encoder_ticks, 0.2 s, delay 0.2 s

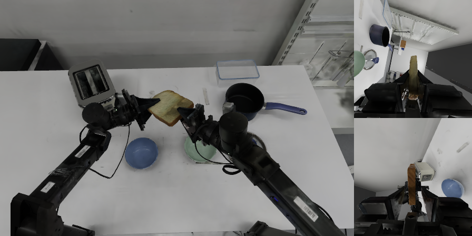R joints 37 73 78 -20 -7 87, 321 -40 328, 68 68 -26, -20 -18 -96, 40. L joints -18 92 65 39 54 -113, 384 35 303, 32 -94 11, 19 18 96, 14. Camera -1 -21 862, 51 -1 -86, -2 -100 0
2471,2876,2939,1815,1970,3037,40,1847,3089,2788,2488,2663,761,14

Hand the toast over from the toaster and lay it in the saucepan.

2475,2900,2951,1833,1974,3038,38,1847,3089,2788,2488,2663,761,11
